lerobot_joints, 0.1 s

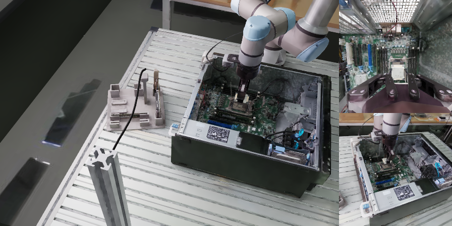R joints 55 -104 140 -127 -90 -125, 335 -70 85, 0 1 -100, -100 0 0, 40. Camera 1239 -78 998, -62 -19 -76, -30 95 1
{"j1.pos": 54.7, "j2.pos": -103.7, "j3.pos": 140.2, "j4.pos": -126.8, "j5.pos": -90.0, "j6.pos": -124.8, "grip.pos": 45}

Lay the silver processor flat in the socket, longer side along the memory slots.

{"j1.pos": 54.5, "j2.pos": -102.9, "j3.pos": 141.4, "j4.pos": -128.7, "j5.pos": -89.9, "j6.pos": -124.9, "grip.pos": 0}
